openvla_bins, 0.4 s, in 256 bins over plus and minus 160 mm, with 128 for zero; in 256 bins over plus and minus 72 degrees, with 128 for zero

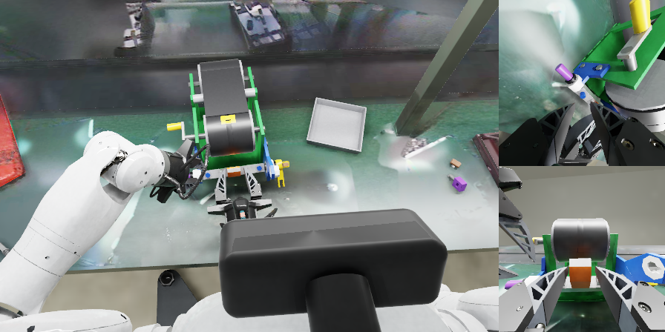R -34 25 857, -14 -87 48, 99 -12 8, 46. L -124 19 832, 37 10 92, 45 -89 -9, 35. Camera 872, 0 -50 -87

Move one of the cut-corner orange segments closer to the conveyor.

130 140 121 128 128 128 132 128 128 128 128 128 128 102
